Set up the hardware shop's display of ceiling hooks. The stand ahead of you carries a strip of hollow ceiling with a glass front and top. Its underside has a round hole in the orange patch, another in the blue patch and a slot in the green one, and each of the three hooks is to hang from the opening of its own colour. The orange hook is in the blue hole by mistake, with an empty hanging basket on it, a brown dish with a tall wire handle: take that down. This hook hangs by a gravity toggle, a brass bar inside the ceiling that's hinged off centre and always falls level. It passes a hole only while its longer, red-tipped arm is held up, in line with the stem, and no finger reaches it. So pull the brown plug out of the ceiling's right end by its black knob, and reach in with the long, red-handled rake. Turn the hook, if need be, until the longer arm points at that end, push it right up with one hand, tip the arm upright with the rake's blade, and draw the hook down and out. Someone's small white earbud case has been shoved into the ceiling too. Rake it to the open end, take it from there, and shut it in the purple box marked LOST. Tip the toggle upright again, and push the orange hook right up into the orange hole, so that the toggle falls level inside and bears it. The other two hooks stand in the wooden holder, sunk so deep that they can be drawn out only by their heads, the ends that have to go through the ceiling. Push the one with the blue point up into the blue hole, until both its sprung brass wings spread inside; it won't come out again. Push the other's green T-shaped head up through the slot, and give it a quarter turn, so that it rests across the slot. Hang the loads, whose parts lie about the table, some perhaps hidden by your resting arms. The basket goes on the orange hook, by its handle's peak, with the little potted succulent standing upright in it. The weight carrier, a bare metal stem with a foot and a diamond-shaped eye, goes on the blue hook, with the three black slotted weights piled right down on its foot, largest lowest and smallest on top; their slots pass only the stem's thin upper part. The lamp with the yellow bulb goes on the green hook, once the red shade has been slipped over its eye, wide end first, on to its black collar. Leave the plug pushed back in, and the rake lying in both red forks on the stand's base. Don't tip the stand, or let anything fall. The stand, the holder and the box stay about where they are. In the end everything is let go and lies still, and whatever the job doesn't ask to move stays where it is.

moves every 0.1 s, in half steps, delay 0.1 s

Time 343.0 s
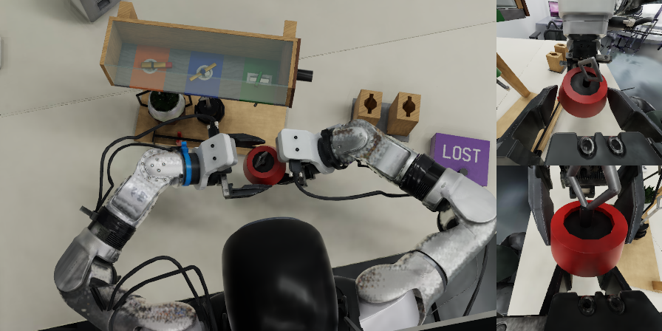C575 R507748314420559487486502599025e578712290 L509738316593534515515500401070e442726270

L500500500500500500508
hold
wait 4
L472502496
L445504491
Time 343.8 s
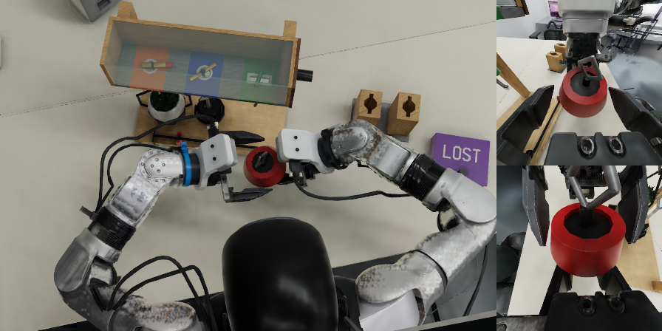C575 R507748314420559487486502599025e578712290 L509738315593534514515500401079e442725269

L423504490506496499500
L421500489511492498500
L438496492523484496500
L456490497533478493500
